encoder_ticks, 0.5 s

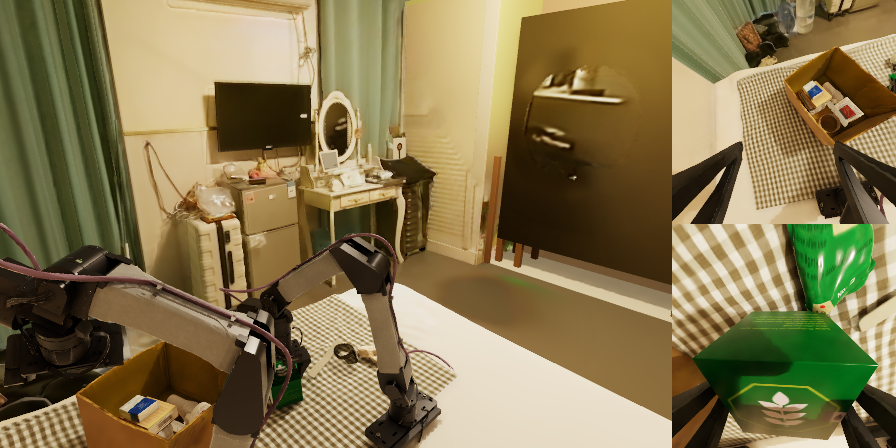R joints 26 104 67 -54 -1 50, 282 -91 55, -2 0 -100, -40 -92 0, 89. L joints 45 73 100 -88 30 54, 230 340 361, 65 -6 -76, -25 -96 -13, 89. Camera -439 409 772, 68 -66 -32, -69 -72 0
2345,3232,2815,1435,2042,2614,89,2558,2881,3180,1049,2389,2665,89

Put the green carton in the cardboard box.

2344,3233,2815,1435,2042,2614,74,2558,2881,3180,1049,2389,2665,90
